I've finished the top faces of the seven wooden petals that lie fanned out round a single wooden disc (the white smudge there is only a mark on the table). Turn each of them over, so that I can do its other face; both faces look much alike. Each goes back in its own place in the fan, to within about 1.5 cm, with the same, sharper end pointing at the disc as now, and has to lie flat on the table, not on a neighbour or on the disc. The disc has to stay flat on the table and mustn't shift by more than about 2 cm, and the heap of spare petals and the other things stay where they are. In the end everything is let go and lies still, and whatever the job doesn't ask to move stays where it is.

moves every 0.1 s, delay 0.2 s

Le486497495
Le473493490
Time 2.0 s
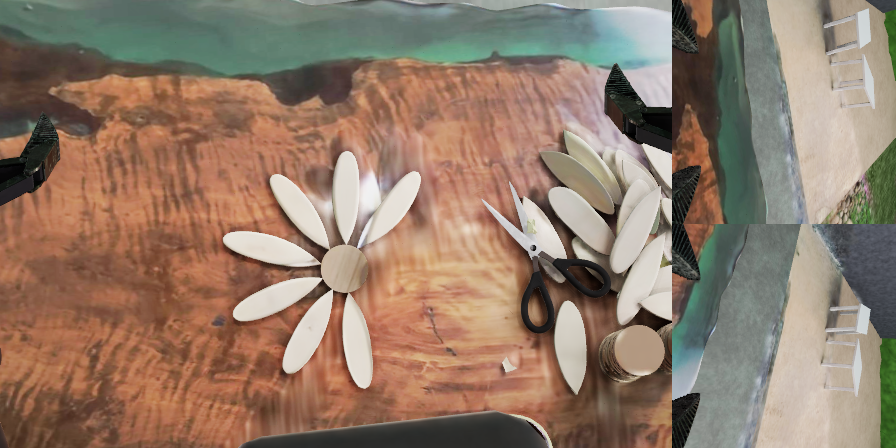C581 R575752336474556579595500532095e570714204 L412757325518559579597501477095e430715197

L499501498e466490489
L500502498e466488490
L499502498e467487491
L499502497e467485493
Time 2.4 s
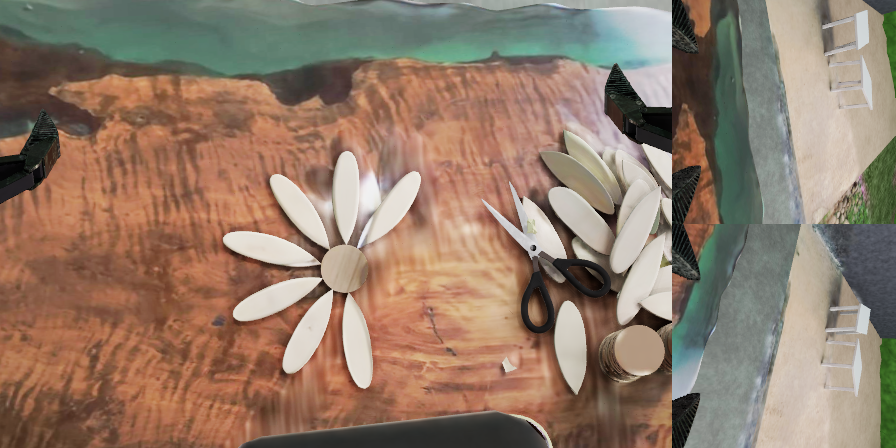C581 R575752336474556579595500532095e570714204 L412756326518558579598500478095e421713194

L499503497e467483494
L499504497e468482496
L499504498e469481498
L499503498e470480500
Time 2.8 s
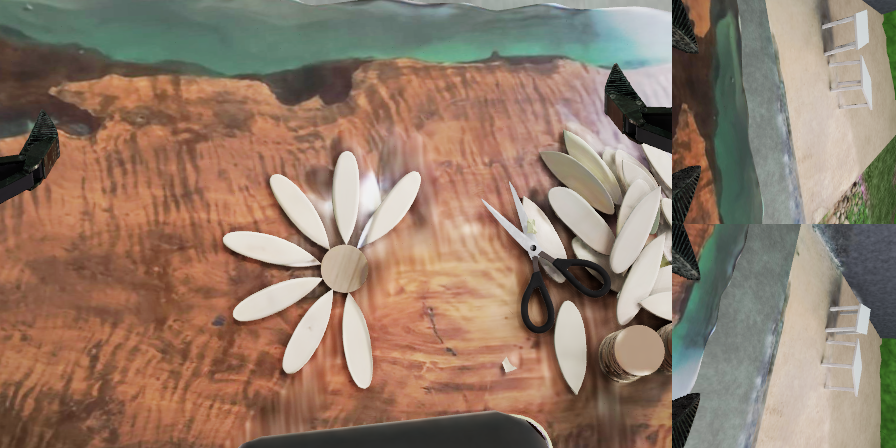C581 R575752336474556579595500532095e570714204 L412756326518558579598500478095e408706192

L499503498e470478501
L499503498e471477503
L499504497e472476505
L500503497e474475506
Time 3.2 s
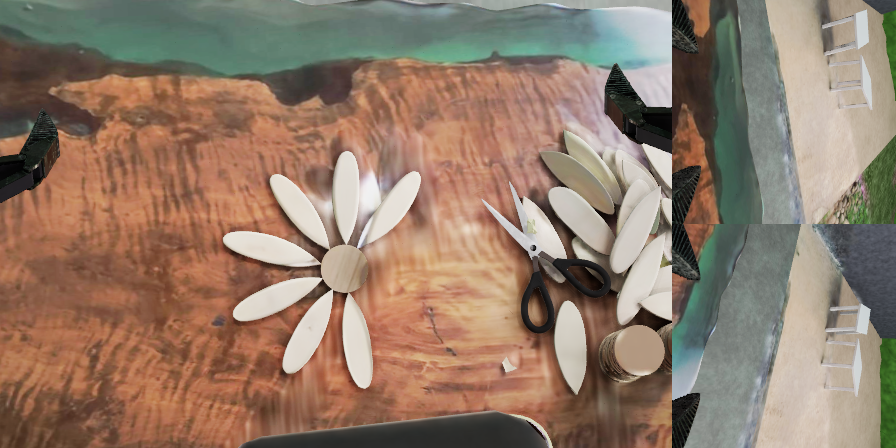C581 R575752336474556579595500532095e570714204 L412756326518558579598500478095e395698192

L500504498e475474509
L499503498e477474511
L499502499e478473513
L499502499e480473515
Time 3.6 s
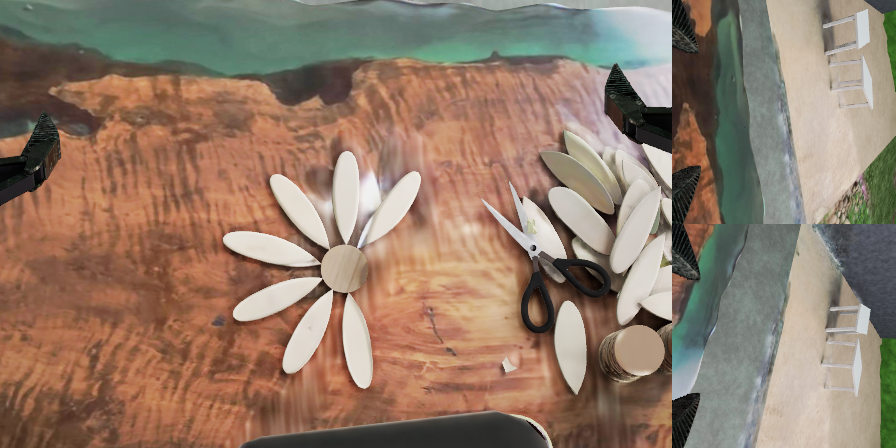C581 R575752336474556579595500532095e570714204 L412756326518559579598500478095e385688196

L499502499e482473516
L498502499e484473518
Le485472520
Le487472522
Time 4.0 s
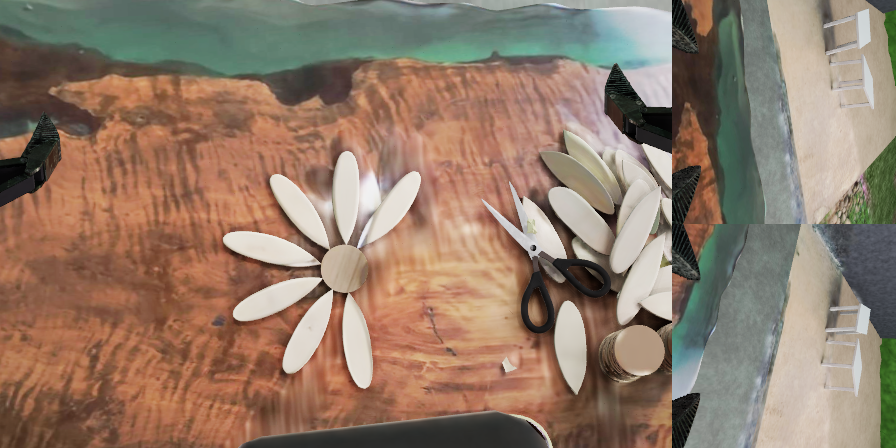C581 R575752336474556579595500532095e570714204 L412757325518559579597500478095e377677202

hold
L498499502
L499499502
hold
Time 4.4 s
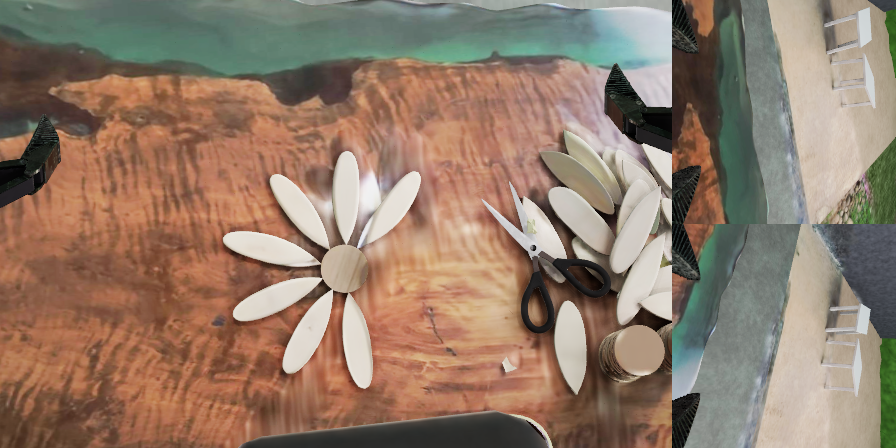C581 R575752336474556579595500532095e570714204 L412757325518559578597501477095e373669208

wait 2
Re514497497
Re529493495
R502501498e536489494
R502502498e536488495
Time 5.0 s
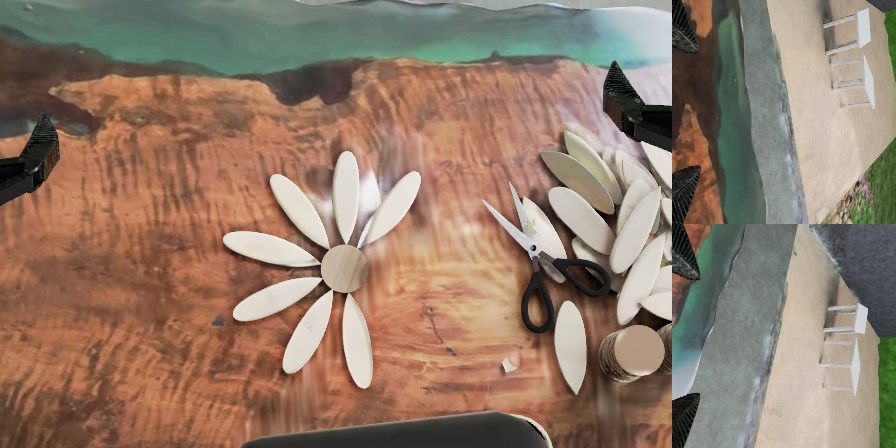C581 R575751336473555579595501531095e574713203 L412757325518559579597501477095e373669208

R501502498e535486497
R501502498e535484498
R502503497e534483500
R502504497e533481501
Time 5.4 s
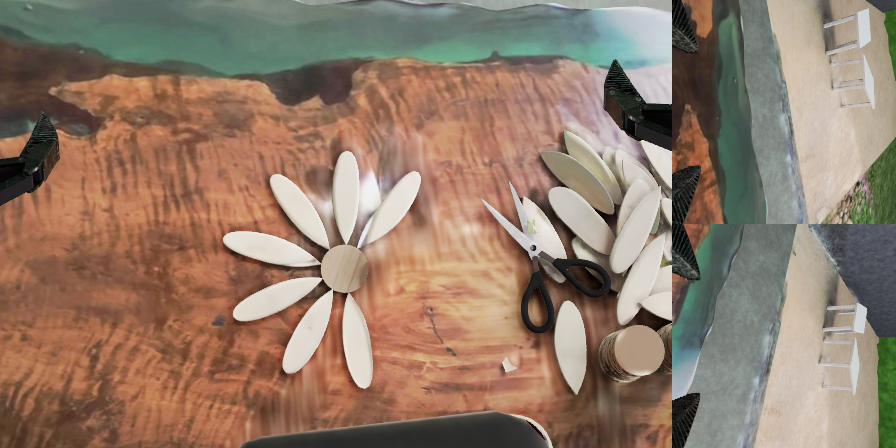C581 R575751336474555579595501531095e587708202 L412757325518559579597501477095e373669208

R502504498e532480503
R502504498e531478505
R502503498e530477506
R501503497e529476508
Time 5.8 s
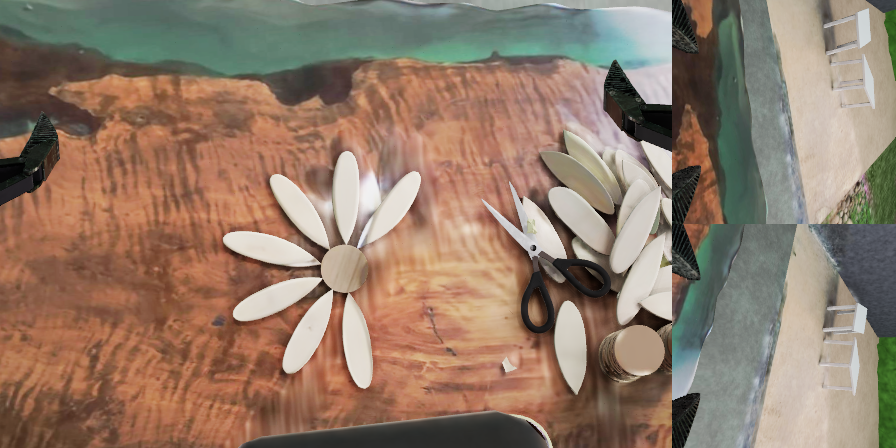C581 R575751336473555579595501531095e600701202 L412757325518559579597501477095e373669208

R501503497e527475510
R502504498e526474511
R502504498e524473513
R502503498e522472515
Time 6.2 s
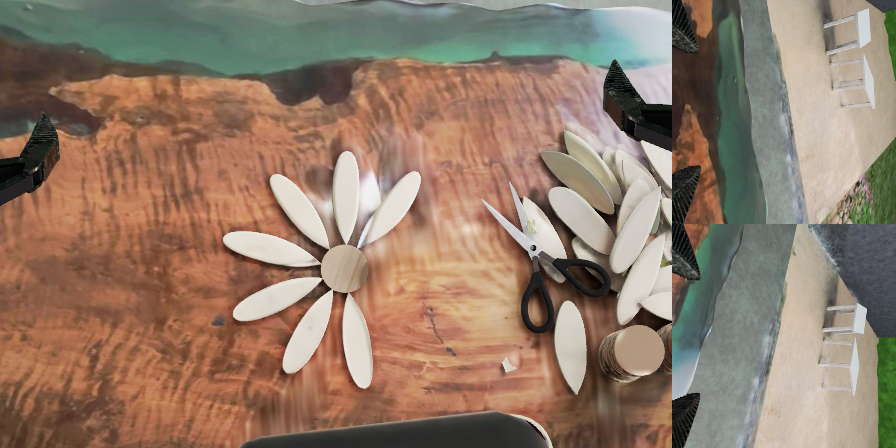C581 R574751336473555579595501531095e611691205 L412757325518559579597501477095e373669208

R502502499e520472517
R502502500e516475516
R502501500
hold
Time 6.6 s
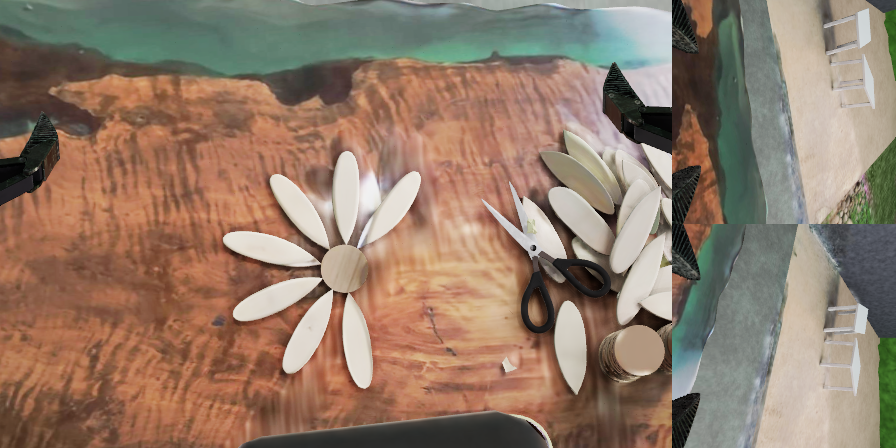C581 R574752336473555579595501531095e620681210 L412757325518559579597501477095e373669208

hold
hold
hold
R493501496500494497460 L507501497499499497500
R485502491499488495460 L513501494498499495500
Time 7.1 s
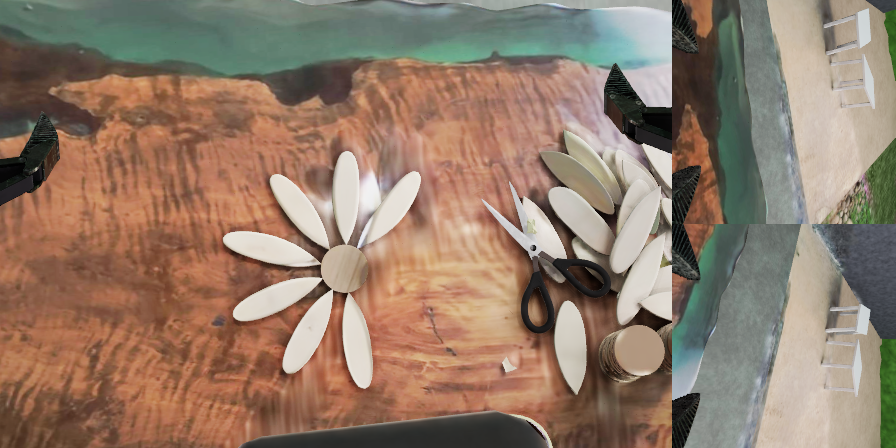C581 R575752335473556579595500532095e622678212 L412757325518559579597501477095e373669208

R475503486498481492460 L523502490498499492460
R469503483499476490466 L527503488497498490460
R468504483499475489482 L530504487497498489460
R469506483499476489491 L530502487497498489460
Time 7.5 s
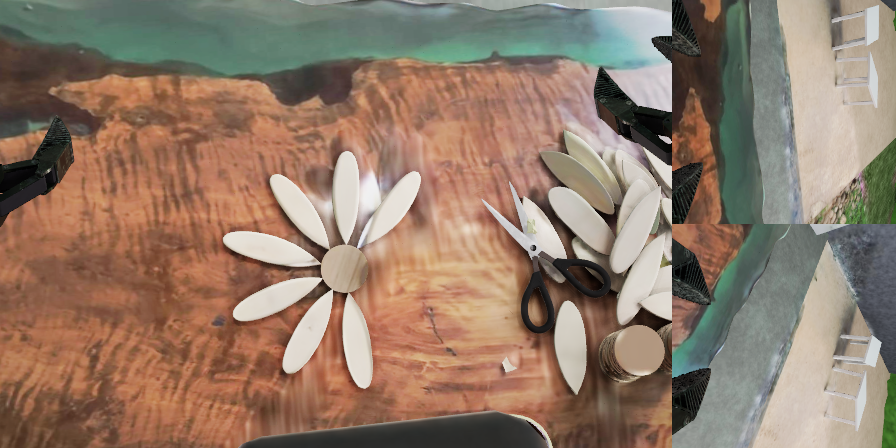C581 R567754331463560571586493551055e623675215 L417758323521560577598492480083e374669208

R469506485499476490500 L529503486497498488470
R468508485499475490500 L530503487497498488480
R468508486499475490500 L530504486496498489491
R468509486499476491500 L531503486497498489500
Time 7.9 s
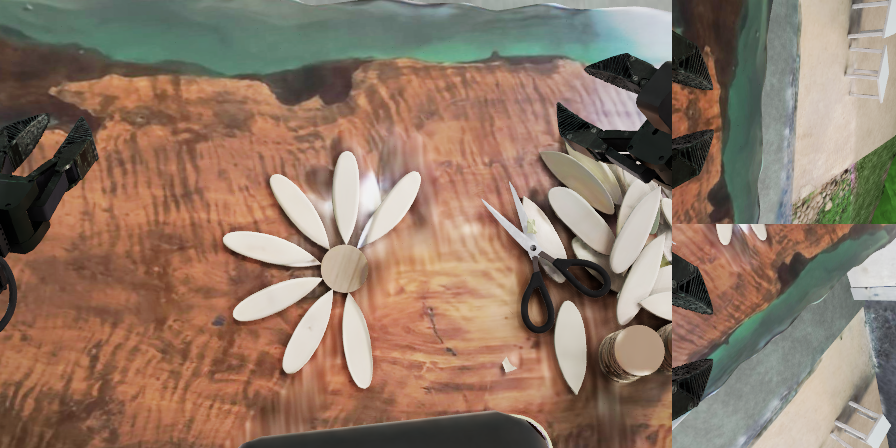C581 R555758323451569552560483578043e623674221 L428759318528560575596476484035e375672206

R469510487499476491500 L530503486497497489500
R469512487499476490500 L531505485496497488500
R469513488499476490500 L531503486496498488500
R469514488499476491500 L531503486497498488500
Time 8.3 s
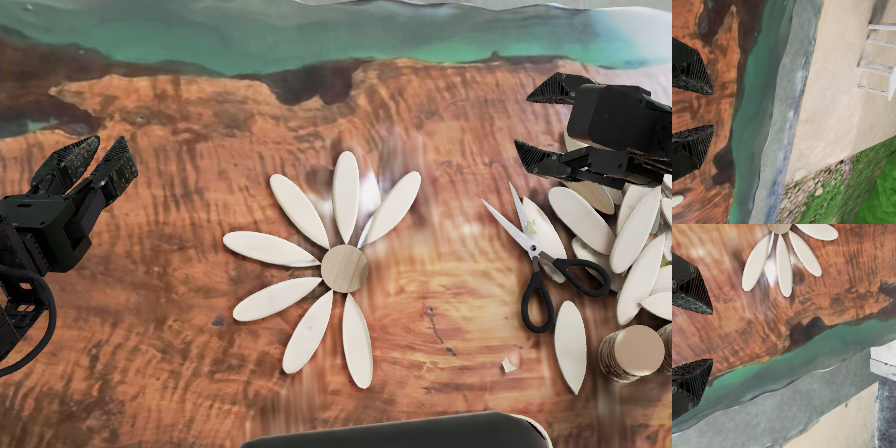C581 R543763316446579531525480595043e619678229 L440760312534559573591460490030e376675204

R469515488499476491500 L531502486497498488500
R470517487499475491500 L532504485496497487500
R470518488499475491500 L532503486497497487500
R472519489499476490500 L533503485497498488500
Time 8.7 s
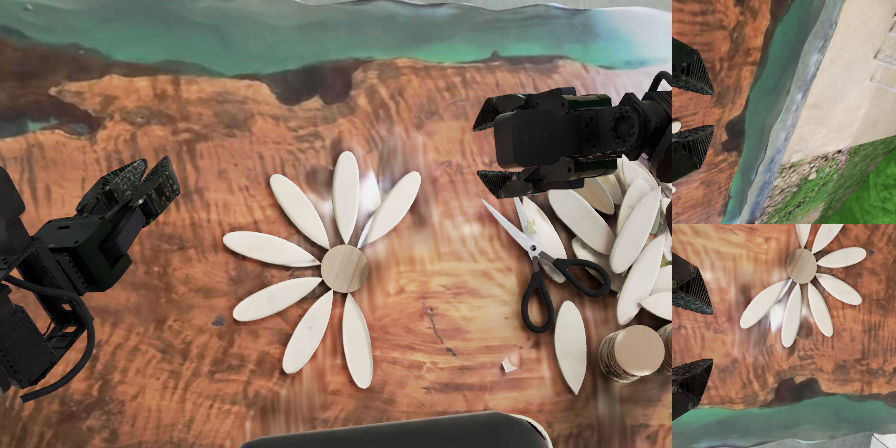C581 R532770310451587510487482597043e611683239 L452762307541557571583445496030e379680202

R471520489499476490500 L533503484496498488500
R472521489499475490500 L533502485496497487500
R474524490499475490500 L534503485496497486500
R476525491499475490500 L535503484496497486500
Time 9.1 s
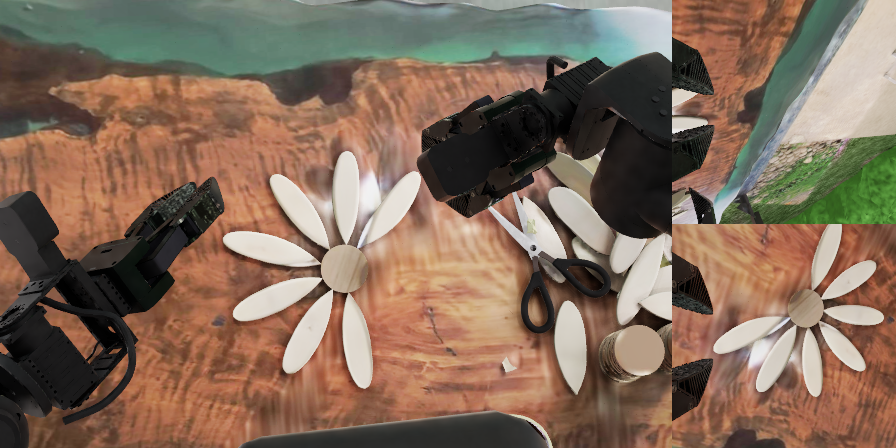C581 R522779304465593492451489587043e600687250 L464763301547553570573432503030e383686199

R481522493499481492500 L528504486497497489500
R486517496499486495500 L522503488497498491500
R494509499500493497500 L511502494498499495500
R497502501 L503500498
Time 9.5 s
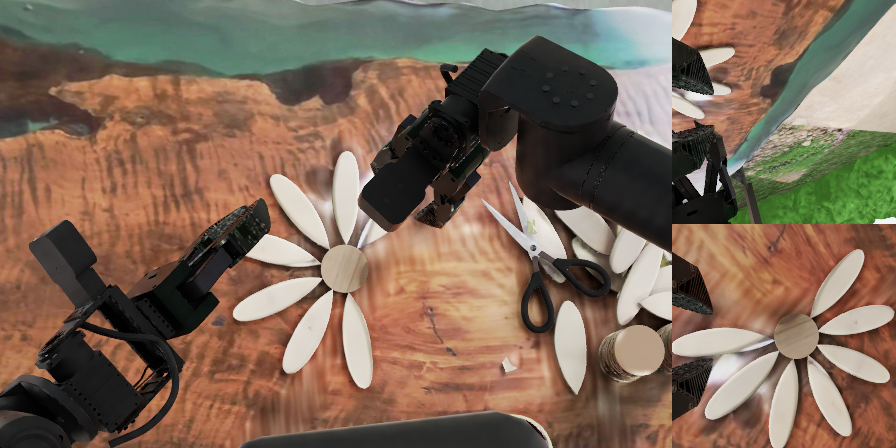C581 R514789300481596481426498567043e585690259 L477764295554548569560420510030e388692195

hold
hold
hold
R498502501
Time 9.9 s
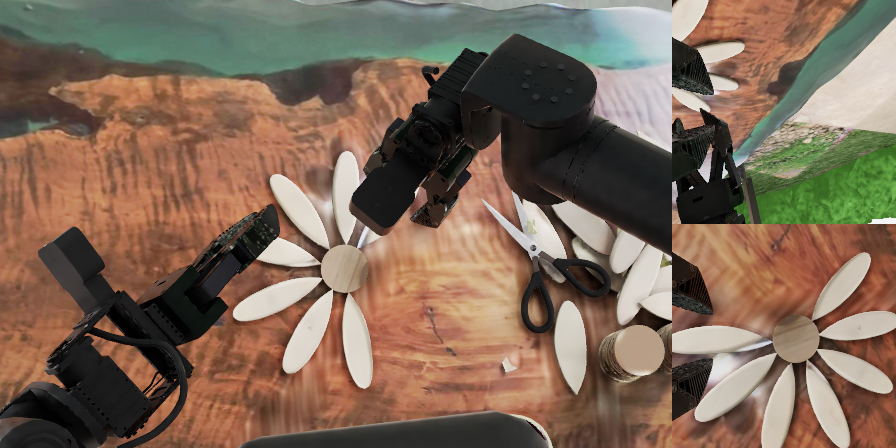C581 R513790300483597481424500565043e582690261 L478765294555548569557419511030e389693195

R497505502500499500500
R498506502
R499506502
R500507501
R500505500
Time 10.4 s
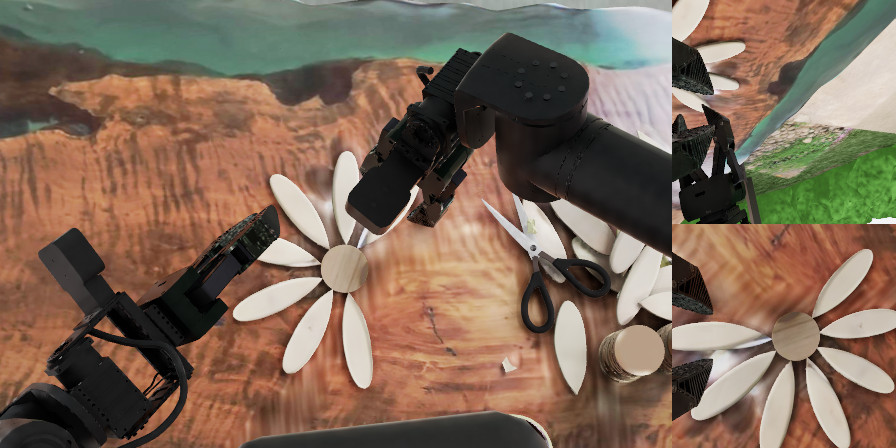C581 R512792300483597480423500564043e580691261 L478765294555548569557419511030e389693194

R500505499
R500507499
R501506499
R500506499
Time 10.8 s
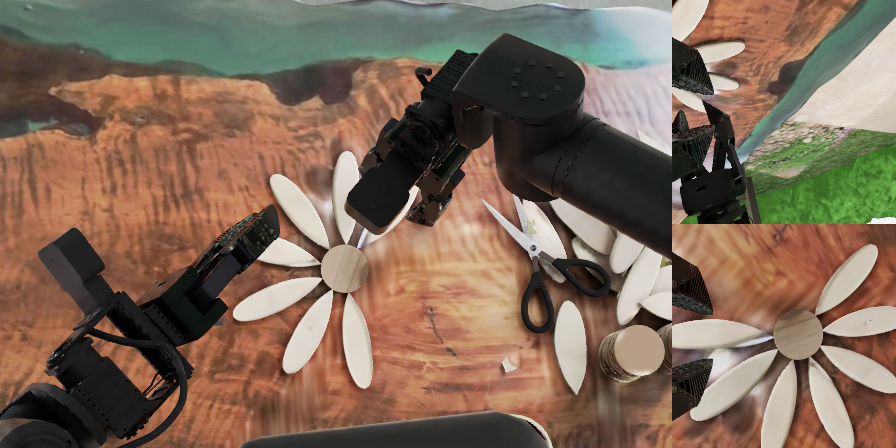C581 R512794301483597481423500564043e579691262 L478764294555548569557419511030e389693194

R500507499
R500506498
R500506498
R500508499
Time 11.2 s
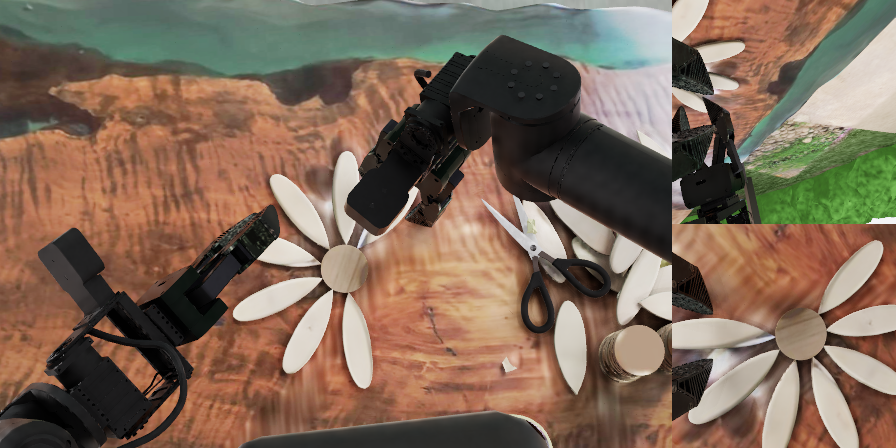C581 R512796301483597481423500564043e577691262 L478764294555548569557419511030e389693194

R501506499
R500500500
R500500500
R500500499
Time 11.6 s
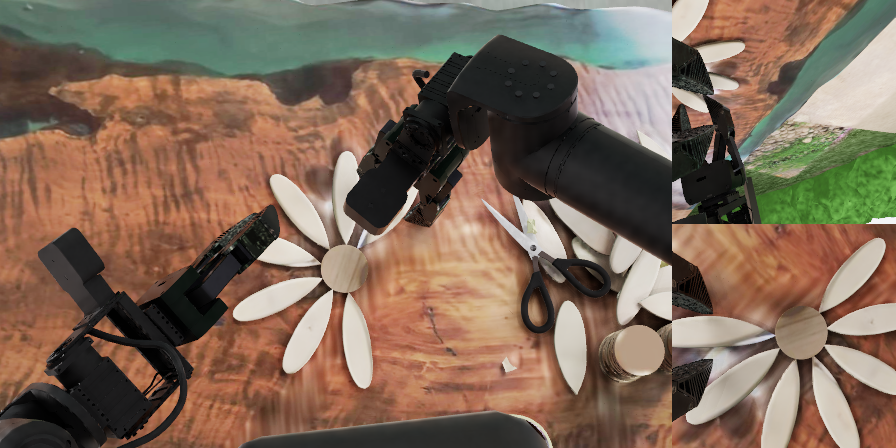C581 R512797301483597481423500564043e576692262 L478764294555548569557419511030e389693194

hold
hold
hold
hold
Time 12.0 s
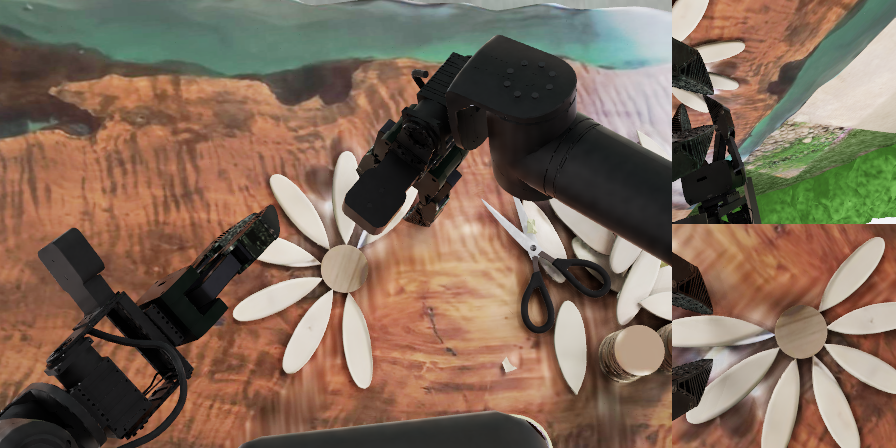C581 R512797301483597481423500564043e576692262 L478764294555548569557419511030e390693194

R502500498500499500480 L519502492498498493500
R503499497500499500480 L537504484496496485500
R504499499500500500484 L547507477493496481500
R505501501500500500493 L545508478493496482500
R506487501496501502494 L533507488496497489500
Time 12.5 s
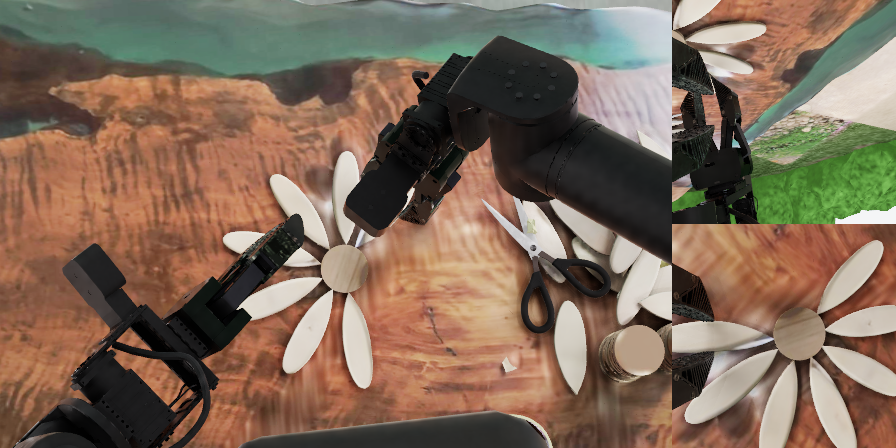C581 R512796301483597481423499563029e577691262 L488764290559542569545412516030e394697192

R507474500493502505494 L522508496497499495500
R513459504489503510504 L523507504498499495500
R519451502485503513500 L530508506498498493500
R524465507487504511500 L540514517498499493500
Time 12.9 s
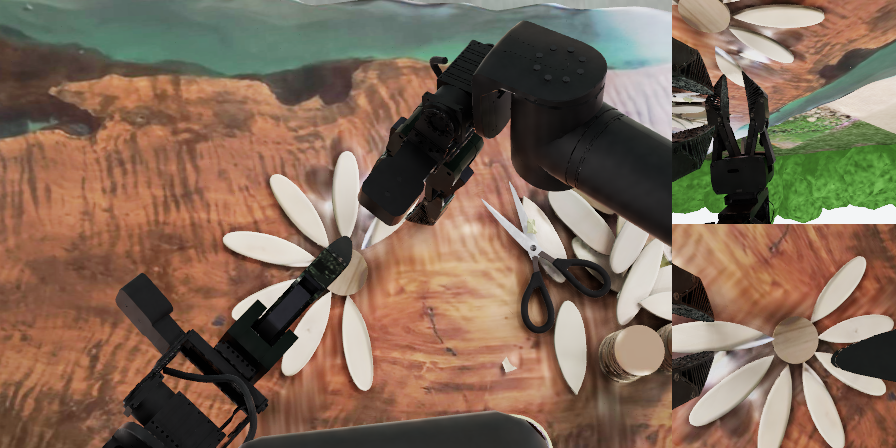C581 R513789299477593472423500564029e581690262 L500767286562538569531408523030e404703189

R521480506489504509500 L546519529498499495500
R512493502494503505500 L534513529
R503498504 L520507518
L507504508
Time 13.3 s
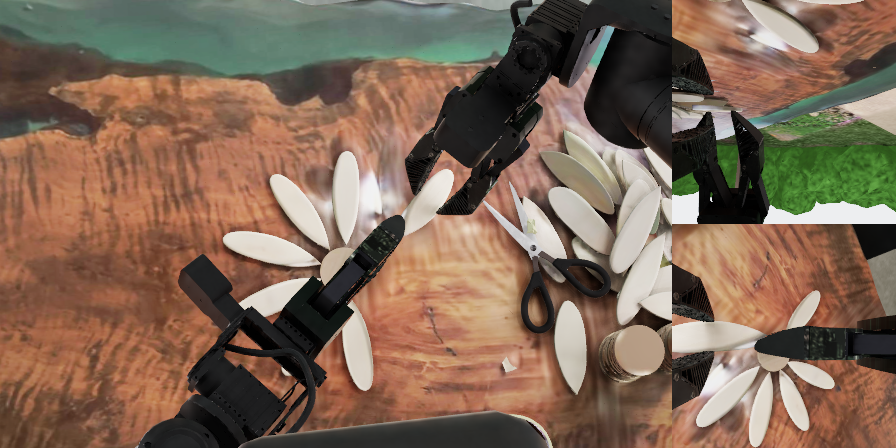C581 R521777298463582457425501567029e585686263 L515773293563535569523406526030e416711194

L504500503
hold
hold
hold
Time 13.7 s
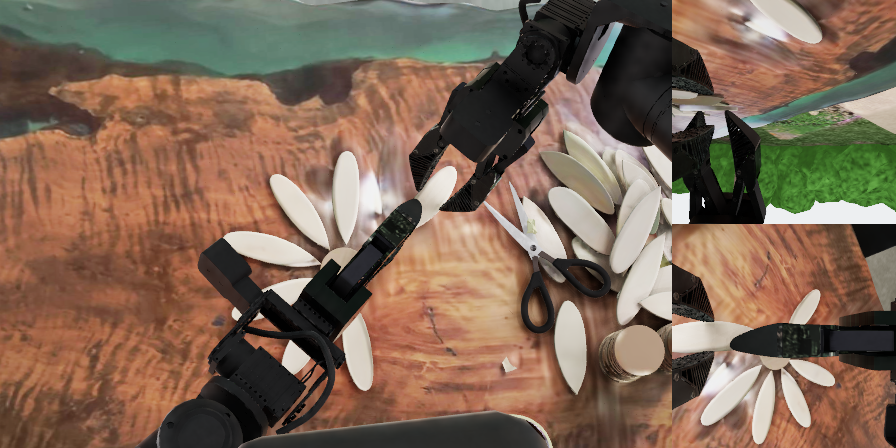C581 R521776299462582458426500567029e585686263 L518774296563535570523406526030e421713197

hold
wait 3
L499502499500500500470
L499503499500500500470
L500501500500500500479
